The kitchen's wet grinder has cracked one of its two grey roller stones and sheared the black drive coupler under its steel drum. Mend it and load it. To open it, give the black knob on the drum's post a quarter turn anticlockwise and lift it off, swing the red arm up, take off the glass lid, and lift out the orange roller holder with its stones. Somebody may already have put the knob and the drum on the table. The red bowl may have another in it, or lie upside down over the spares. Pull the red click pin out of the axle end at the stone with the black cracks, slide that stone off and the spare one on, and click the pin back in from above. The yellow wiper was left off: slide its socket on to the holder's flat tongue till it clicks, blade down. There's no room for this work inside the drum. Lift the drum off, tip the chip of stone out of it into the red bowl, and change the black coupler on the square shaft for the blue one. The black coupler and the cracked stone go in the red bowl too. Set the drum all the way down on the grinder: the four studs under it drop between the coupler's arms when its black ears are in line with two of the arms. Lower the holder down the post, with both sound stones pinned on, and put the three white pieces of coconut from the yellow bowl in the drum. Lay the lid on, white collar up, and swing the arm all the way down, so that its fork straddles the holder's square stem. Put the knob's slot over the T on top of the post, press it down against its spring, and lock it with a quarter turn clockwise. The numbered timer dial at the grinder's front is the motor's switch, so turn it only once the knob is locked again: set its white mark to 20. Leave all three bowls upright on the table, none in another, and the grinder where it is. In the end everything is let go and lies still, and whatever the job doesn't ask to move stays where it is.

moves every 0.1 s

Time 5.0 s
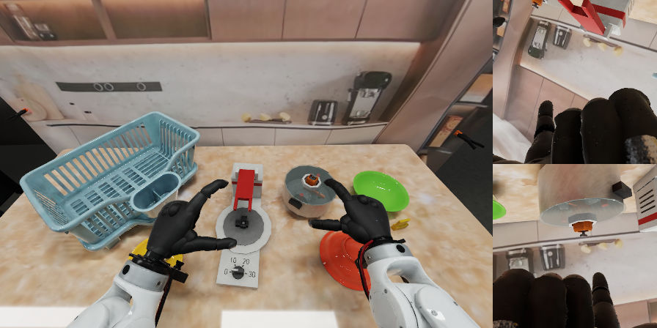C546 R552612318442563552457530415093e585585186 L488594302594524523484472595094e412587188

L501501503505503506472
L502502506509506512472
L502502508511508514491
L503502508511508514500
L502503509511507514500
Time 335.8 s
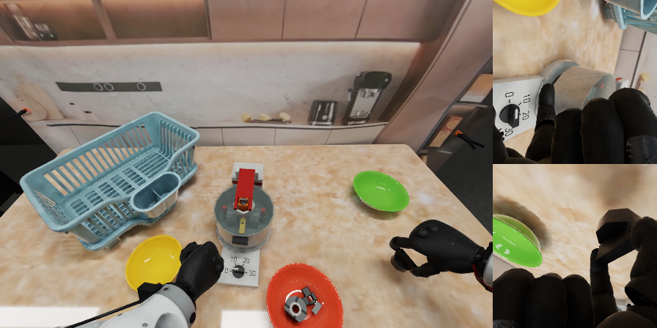C546 R597629294481598493525498403044e624526206 L471624287465592520551500586064e390566229

R476491511501493501490
R476490512502493501490
R471489512501491500490
R464486515501489501490
R476489512501493501490
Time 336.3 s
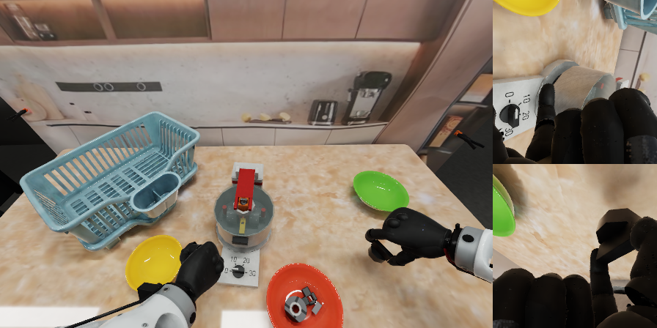C546 R584625298482598489540498409044e623533207 L471624287465592520551500586064e390566229

R476489513502493501490
R471489513501490500490
R465487515501489501490
R476489512502493501490
R477489512502493501490
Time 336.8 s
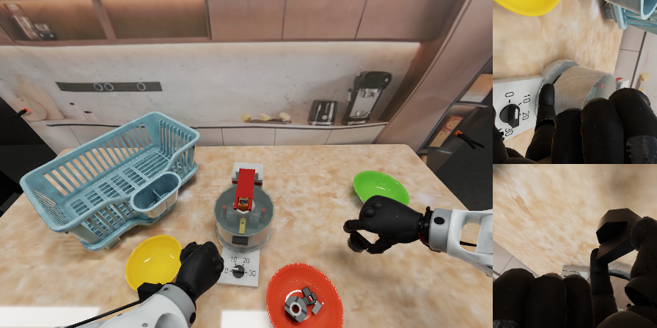C546 R571621303483598487554498416044e621543210 L471624287465592520551500586064e390566229

R472488513500491500490
R466486515501490500490
R477490512502493500490
R477491511501493501490
R473490512500491500490
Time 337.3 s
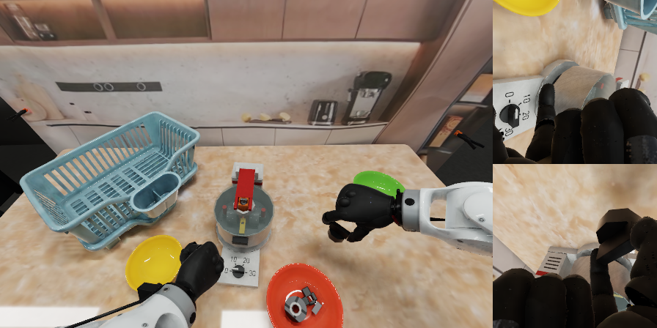C546 R557616308486598484567498426044e617552216 L471624287465592520551500586064e390566229

R466486514501490500490
R478490511501493500490
R477490510501493501490
R473489512500491500490
R466486513500489500490
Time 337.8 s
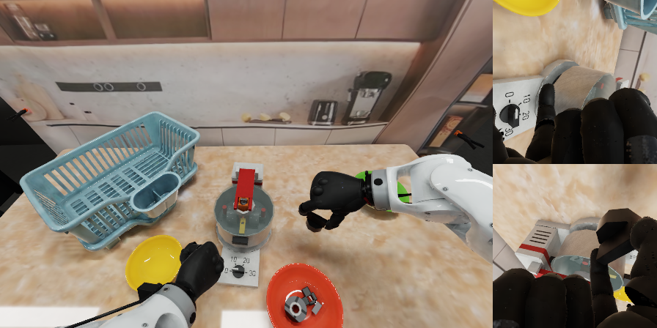C546 R544611312488598482577498436044e611559226 L471624287465592520551500586064e390566229

R478490511501493500490
R477490511501493501490
R472489511500491500490e487494529
R466485513500490500490e485490534
R479490510500493499490
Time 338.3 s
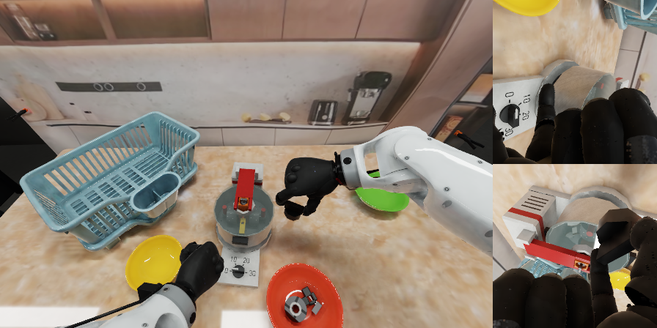C546 R529605317491598480587498451044e603558240 L471624287465592520551500586064e390566229

R478491509500493500490
R472489511500491500490
R466485513501489500490e479485533
R478490510501493500490e489481525
R480491510501493499490
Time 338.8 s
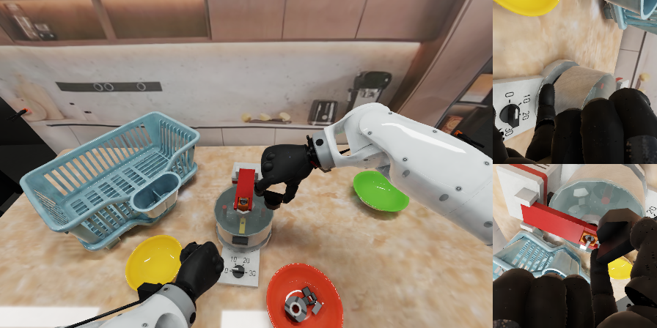C546 R517600321495598479593498464044e595554252 L471624287465592520551500586064e390566229

R474490511500491499490
R469487511500491500490
R479491511500493499490
R484497508500494499490e485477519
R487501508501495499490
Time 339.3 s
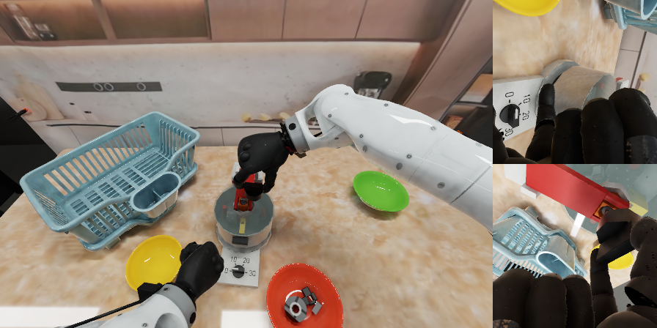C546 R505597325497598478597498478044e586545263 L471624287465592520551500586064e390566229

R489503506501496499490
R489502504500497499490
R491501504500497499490e490485509
R493500504e491484509
R495501505501498499490
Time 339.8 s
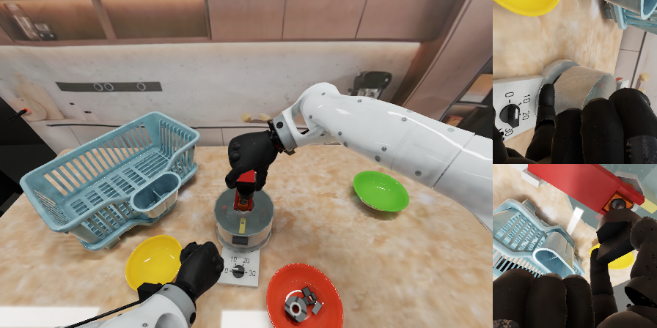C546 R500598327499598478598497483043e581540267 L471624287465592520551500586064e390566229

R494501504
R492500503500498500490
R495500502e493488506
R498499502e497488504
R503500502
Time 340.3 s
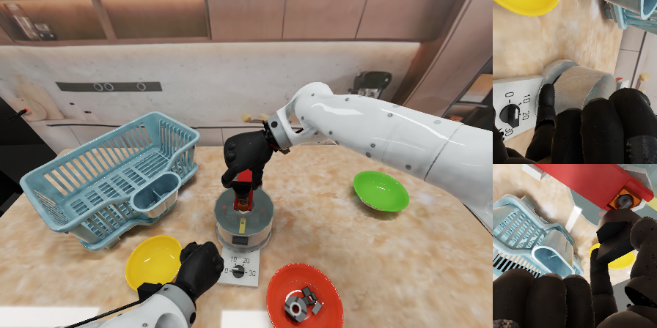C546 R498598328499598478599497485043e578538269 L471624287465592520551500586064e390566229

hold
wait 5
R500503500
R501506500500501501490
R501507499
R503508499500501501490e504492500
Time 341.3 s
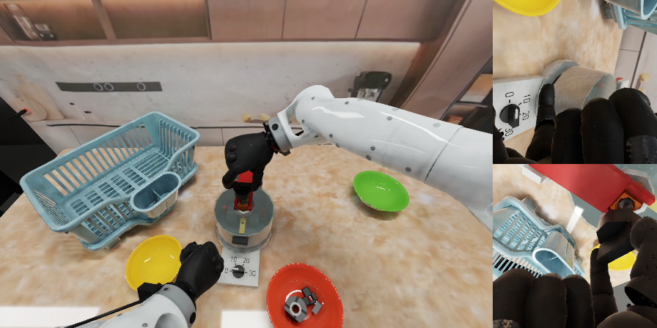C546 R499600328499598479599498484043e578538269 L471624287465592520551500586064e390566229

R503507499500502501490e504489500
R506507500
R503507499500501500490
R501507500
R501506499
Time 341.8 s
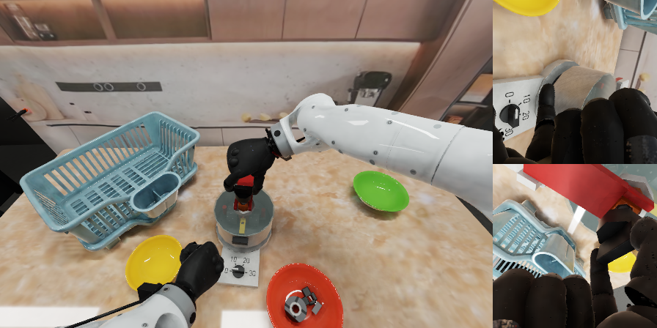C546 R499603328497598479598500482043e579536269 L471624287465592520551500586064e390566229

R501506500e498492502
R501506500e498490503
R502506500
R501505500
R499504500
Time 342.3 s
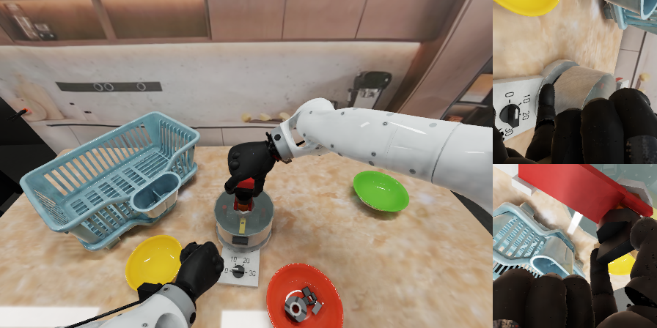C546 R500605328496598479598500482043e578534270 L471624287465592520551500586064e390566229

R500505500
R500506500
R500506500e497494502
R501506500e496493502
R501505500
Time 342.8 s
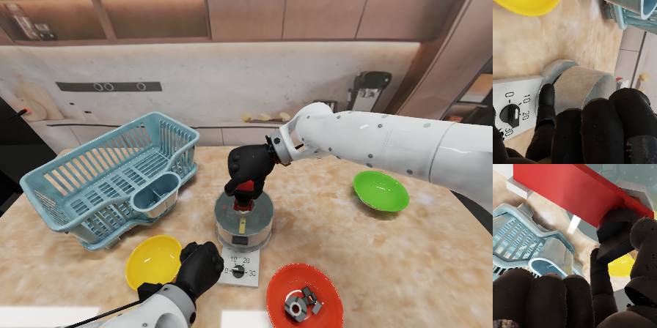C546 R499607328496598479598500482043e577533270 L471624287465592520551500586065e390566229

R501504500
R500502501
hold
hold
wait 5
R501501500501508500490
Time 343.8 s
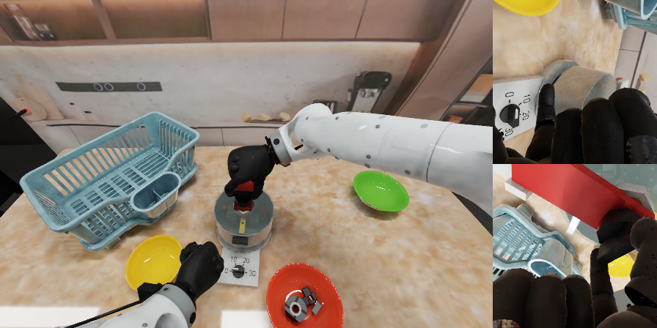C546 R499608328496598479598500480043e578533270 L471624287465592520551500586065e390566229

R502501499501517500490
R503501497500519500490
R503501497500519500490
R503502497500519500490
R502502497499519499490
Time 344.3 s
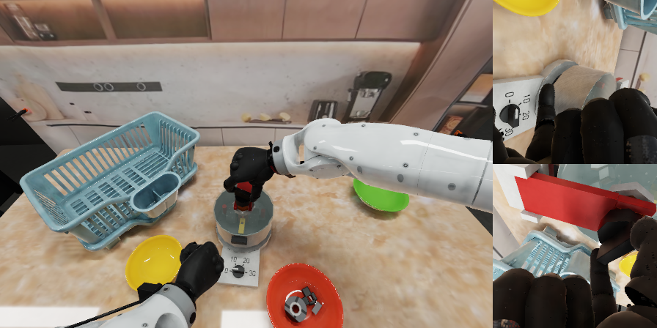C546 R499607328488598482585501447043e588534265 L471624287465592520551500586065e390566229

R502501497499519499490
R502501497500519500490
R502501496500519500490
R502501496499519500490
R502500497499519500490e505511494
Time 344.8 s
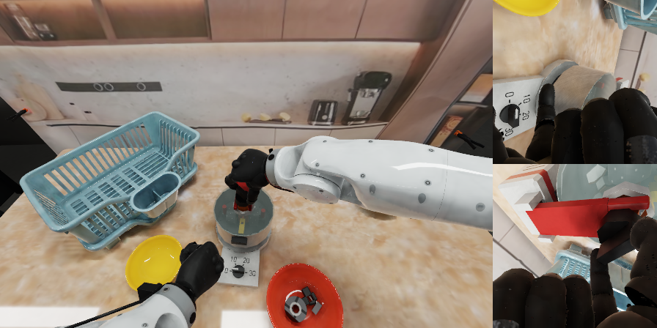C546 R500608328483598488560500420043e592536262 L471624287465592520551500586065e390566229

R501499497500518500490e503512495
R500499496500519501490
R500499496499519501490
R499500496499518500490
R499499496499518500490
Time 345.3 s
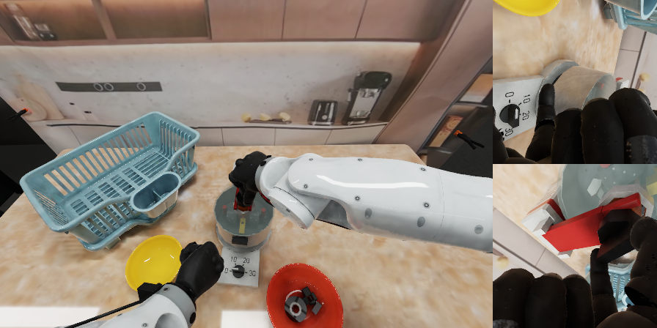C546 R501607327480598494532500405043e591540262 L471624287465592520551500586065e390566229

R498499497500517500490
R498499497500515500490
R498500497500514501490
R498500498500513501490
R497499498500513500490
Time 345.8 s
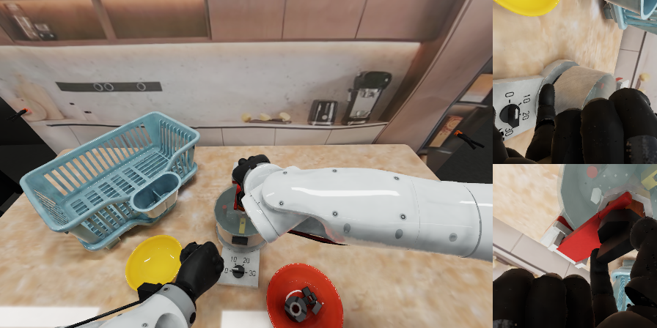C546 R501607326479598500500500400043e585543264 L471624287465592520551500586065e390566229

R497499498500512500490e487511503
R497499498500511500490e488512502
R497500498499512501490
R497500499499511501490
R497500499499511502490
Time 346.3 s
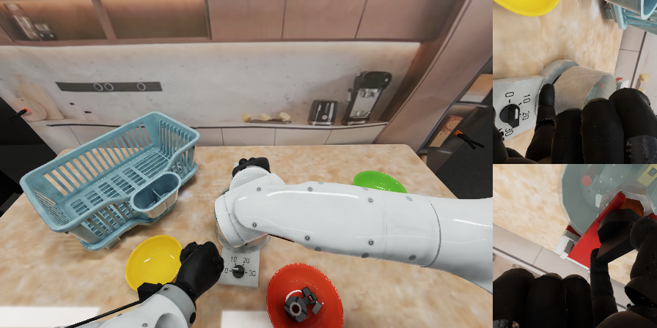C546 R501607326481598505481501402043e579550265 L471624287465592520551500586065e390566229

R497500498499510502490
R498500498499510502490
R498500499499506501490e491518493
R498500500
hold
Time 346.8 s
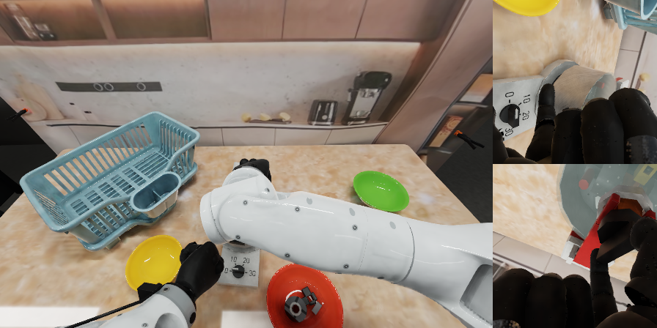C546 R500607326480598506468500405043e574560261 L471624287465592520551500586065e390566229

hold
hold
R499499500500500501525 L515504502500500500463
R499499500500500501525 L529507504500500500463
R499500499500500500515 L531507504500501500486
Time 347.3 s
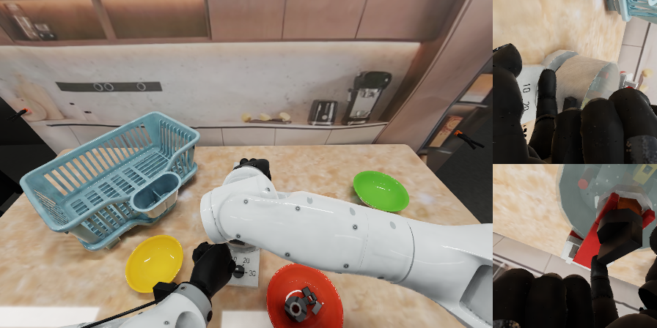C546 R500607326480598506468500405061e574561261 L478625288466592520551500586028e396571232

R500500499e496517490 L529507505
Re495521487 L533508505
R499502497 L531507505
L526514504
Re495517488 L526521504
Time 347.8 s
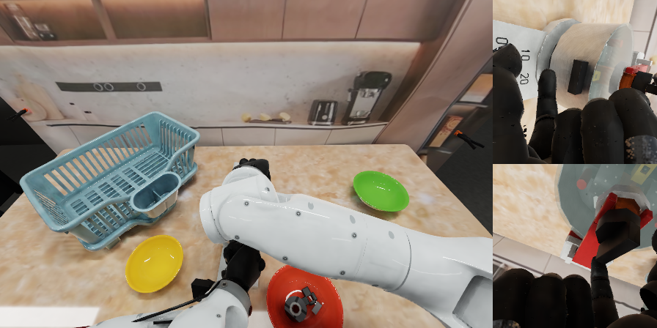C546 R500607326480598507469500405062e572565259 L493630290466592521552500586028e409579237

Re493522484 L520519502
R501488498 L509509501e511508497
R502470501 L502502501e504504496
R502464504e494504499
R515476501503494501500e513513484
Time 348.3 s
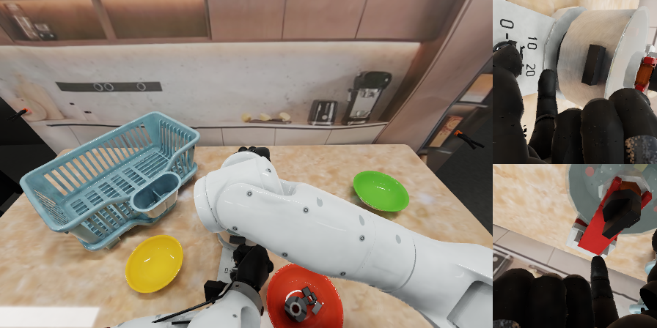C546 R500597325479598506471500404062e573567256 L496634290465592520551501586028e414582237

R525488494503488504500
R537502494504487504500
R537511494504486504500
R528511496502492501500
R529510496503492501500
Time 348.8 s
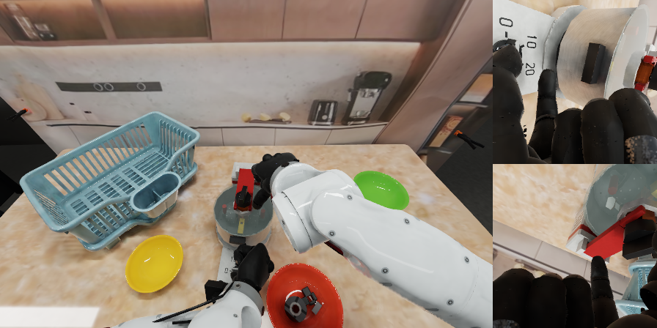C546 R512600321470595504493502400062e592569242 L497634291465592520552500586028e414582237

R531511494504486503500
R530511497503492501500
R529509497503491501500
R532511494504485502500
R530510497503492500500
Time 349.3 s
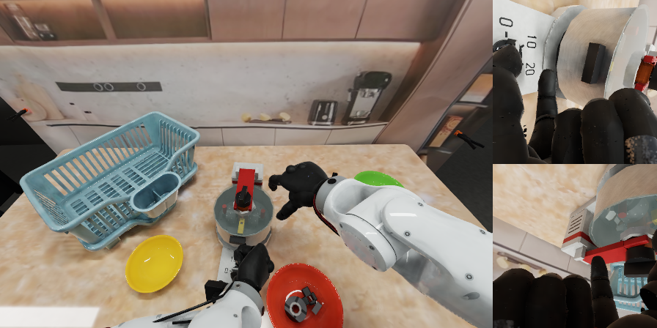C546 R523604318463593501513507401062e606565228 L497634291465592520552500586028e414582237

R529511496503491500500
R531511493504485502500
R531512496502491499500
R526511496502492499500
R524509494503488501500
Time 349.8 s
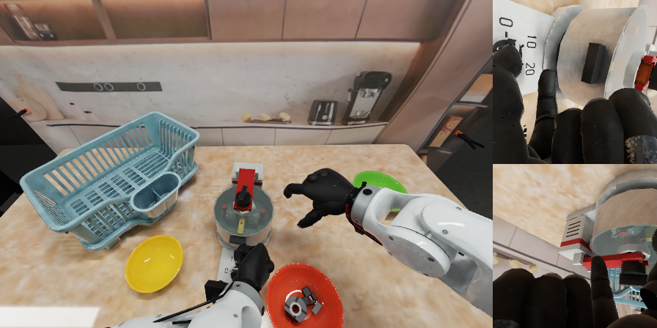C546 R534607315458591498529512405062e614557220 L497634291465592520552500586028e414582237

R529512495503490500500
R518509496502494499500
R514508495501494498500
R513506494501492499500
R516508496501493499500
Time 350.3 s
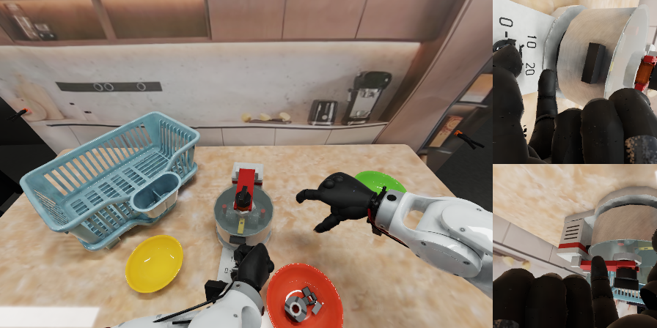C546 R542610314455589495541516410062e617553217 L497634291465592520552500586028e414582237

R513508496501495498500
R512507495501495498500
R510507494501494498500
R511508495501495498500
R510507495500495498500
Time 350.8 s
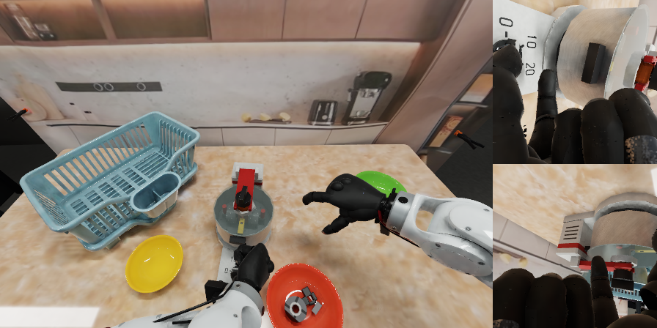C546 R546611313453588494545518413062e617551216 L497634291465592520552500586028e414582237

R508507494500496498500
R505506496500497498500
R503506495500497497500
R503505496500497497500
R502505495500497498500
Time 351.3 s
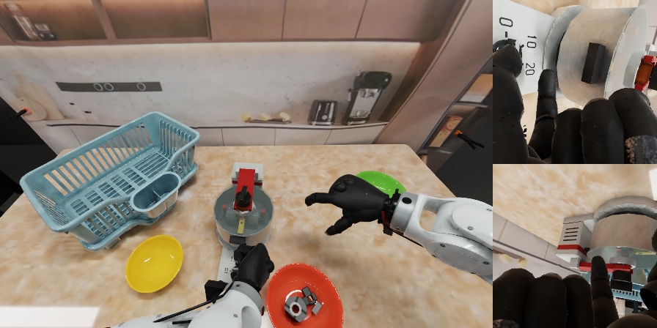C546 R548611313454589494547518414062e618551216 L497634291465592520552500586028e414582237

R502505495500498498500
R501503497
hold
hold
hold
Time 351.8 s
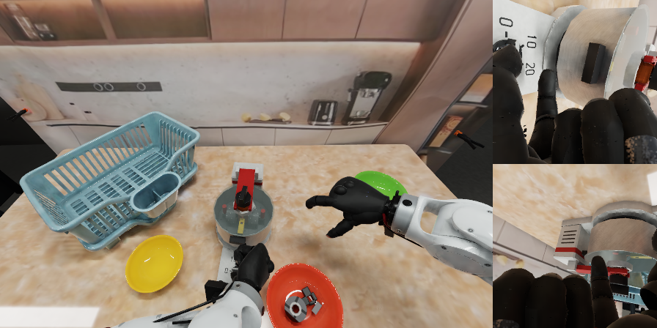C546 R548612312455589493548518414062e617551215 L497634291465592520552500586028e414582237

hold
hold
L500507500501499500500
L500513500
L500515498
L499511499
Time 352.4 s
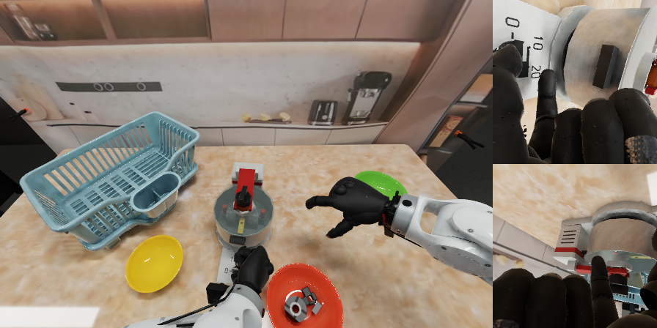C546 R548612312455589493548518414062e617552215 L497638291465591521551500586028e415583236

L500508499
L500508500
L500508499
L499508499
L500508499
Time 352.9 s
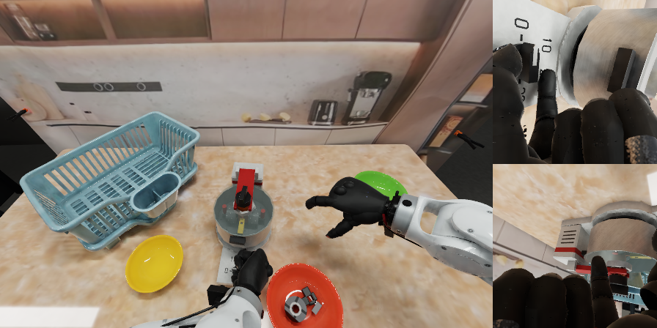C546 R548612312455589493548518414062e617552215 L496642291465591521551500586028e416583235

L500505499
hold
hold
hold
L500500500500500500471
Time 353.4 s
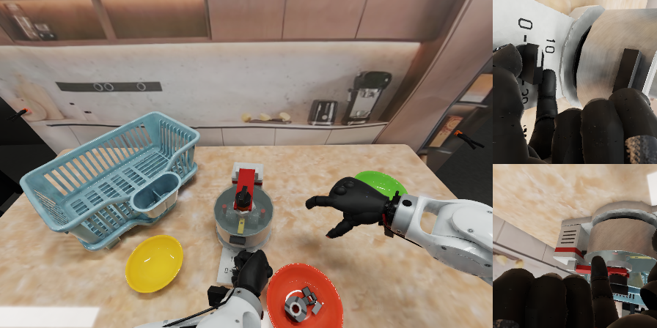C546 R548612312455589493548518414062e617552215 L497643291465591521551500586018e416584235

L500500500500500500471
L500500500500500500495
L500500500500500500495
L500500500500500500495
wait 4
L500500499500508500495
L499500499500517500495
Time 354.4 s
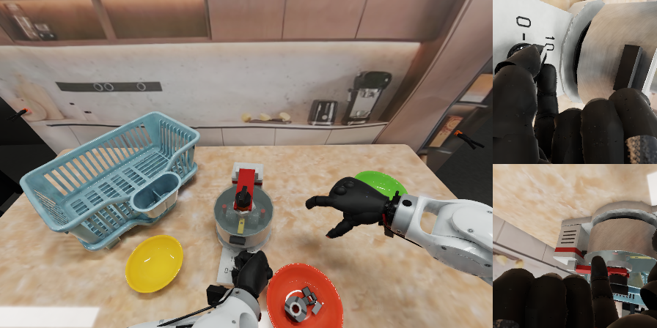C546 R548612312455589493548518414062e617552215 L497643291467591524558499582008e413582236

L499500498500520500495
L499500498500519501495
L499500498499519501495
L498500498499519500495
L498499498500519500495
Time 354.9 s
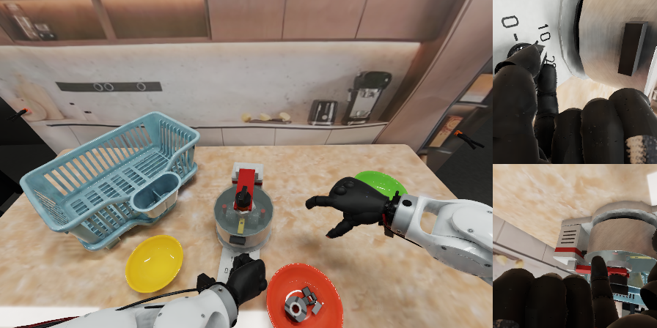C546 R548612312455589493548518414062e617552215 L496643290477591534583499556008e402573238

L498500498500519500495
L499500498500519501495
L499500499500519501495
L499500498500520500495
L498500498500520500495
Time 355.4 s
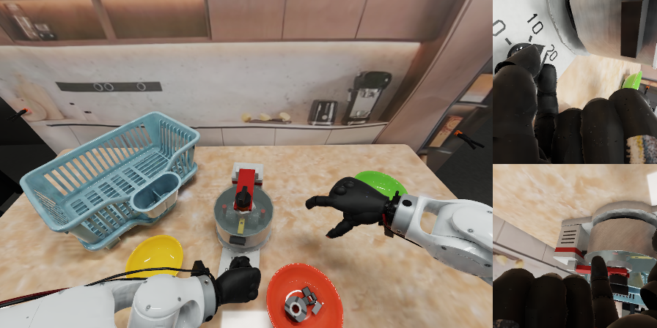C546 R548612312455589493548518414062e617552215 L496643290491591540597500524008e397565241

L498500499499519500495
L498499499499519500495
L498500499500519501495
L499500499500519501495e501494506
L499500499500519500495e503496507
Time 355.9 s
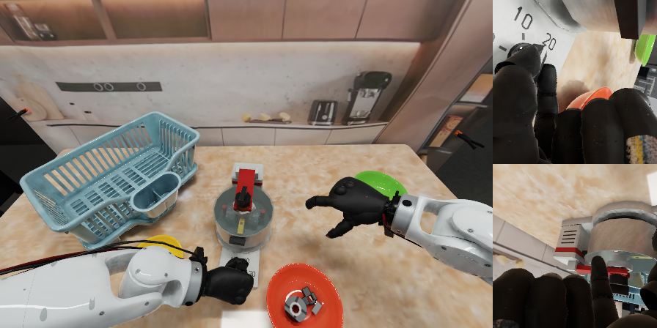C546 R548612312455589493548518414062e617552215 L495643289505591541599500488008e396560245

L499500499500519500495
L499500499500519500495
L499500499499519500495
L499500499499520500495
L499500499500520500495
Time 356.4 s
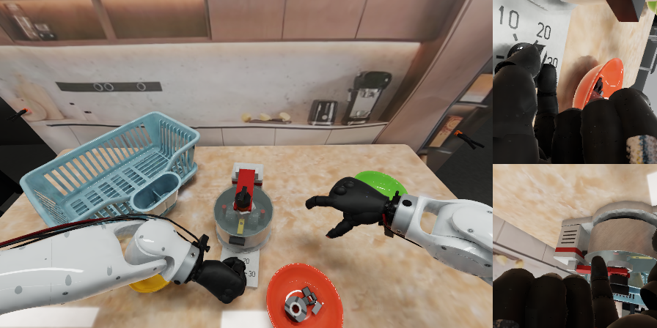C546 R548612312455589493548518414062e617552215 L494643289519591537589500454008e400558252

L499500499500519500495
L499500499499519500495
L500500499499511500495
L500500499499503500495
hold
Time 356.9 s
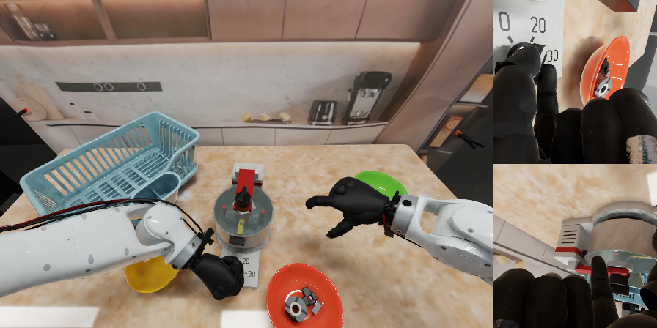C546 R548612312455589493548518414062e617552215 L494643289525591532578500437008e405557257

hold
L501500498
L501500498
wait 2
L501500499500500500522
L501500499500500500522
L501500499500500500512
hold
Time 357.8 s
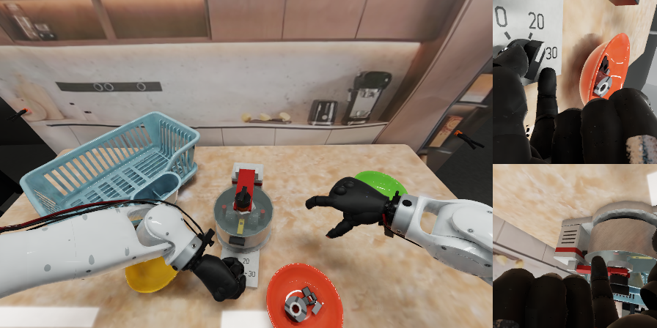C546 R548612312455589493548518414062e617552215 L494643289526591531578500437022e404556256

hold
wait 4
L493479493
L488459486
L482453495498496498500
L478458503495492497500
